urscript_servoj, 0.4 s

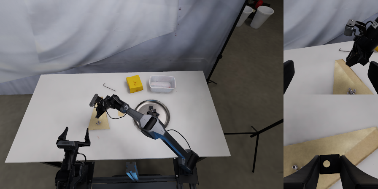R joints 58 147 -137 13 50 -21, 372 220 100, 23 56 -79, 92 -38 0, 27. L joints -5 -2 -2 -3 14 13, 182 290 222, 100 -5 -8, -6 -98 -16, 100. Camera -117 -44 1026, 53 -3 -85, -6 -100 0
servoj([1.0167, 2.5684, -2.3844, 0.2347, 0.8647, -0.3594]) # right
rq_move(187) # right
servoj([-0.0792, -0.0356, -0.0302, -0.0460, 0.2390, 0.2206]) # left
rq_move(0) # left

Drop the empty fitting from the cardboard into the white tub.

servoj([1.0158, 2.5586, -2.3722, 0.2297, 0.8570, -0.3527]) # right
rq_move(255) # right
